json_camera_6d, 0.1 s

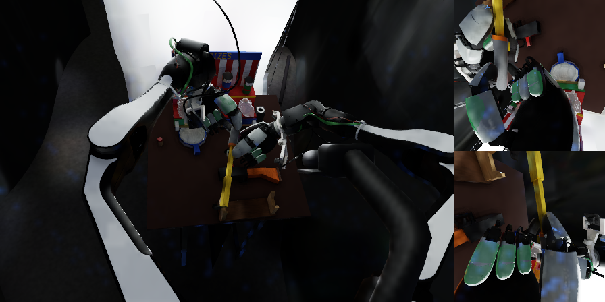R 15 8 792, -87 -8 -48, 49 -24 -84, 10, tips 46 89 66, 47 55 69, 21 76 6, 35 73 -11, 48 72 -25. L 23 -62 819, 89 38 25, -36 27 89, 20, tips 31 -93 72, 31 -46 74, 20 -73 13, 36 -71 1, 49 -73 -16. Camera 800, 13 -54 -83
{"right": {"position": [0.015, 0.008, 0.792], "rotation": [0.050, 0.967, -0.249, 0.489, -0.241, -0.838], "gripper": 0.010, "thumb": [0.046, 0.089, 0.066], "index": [0.047, 0.055, 0.069], "middle": [0.021, 0.076, 0.006], "ring": [0.035, 0.073, -0.011], "little": [0.048, 0.072, -0.025]}, "left": {"position": [0.023, -0.062, 0.819], "rotation": [-0.273, 0.886, -0.376, -0.362, 0.267, 0.893], "gripper": 0.020, "thumb": [0.031, -0.093, 0.072], "index": [0.031, -0.046, 0.074], "middle": [0.020, -0.073, 0.013], "ring": [0.036, -0.071, 0.001], "little": [0.049, -0.073, -0.016]}}

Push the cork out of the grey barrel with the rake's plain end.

{"right": {"position": [0.015, 0.002, 0.794], "rotation": [0.022, 0.968, -0.250, 0.488, -0.229, -0.842], "gripper": 0.000, "thumb": [0.046, 0.089, 0.066], "index": [0.047, 0.055, 0.069], "middle": [0.021, 0.076, 0.006], "ring": [0.035, 0.073, -0.011], "little": [0.048, 0.072, -0.025]}, "left": {"position": [0.024, -0.059, 0.818], "rotation": [-0.287, 0.881, -0.375, -0.360, 0.263, 0.895], "gripper": 0.000, "thumb": [0.032, -0.094, 0.072], "index": [0.031, -0.046, 0.074], "middle": [0.020, -0.073, 0.013], "ring": [0.036, -0.071, 0.001], "little": [0.049, -0.073, -0.016]}}
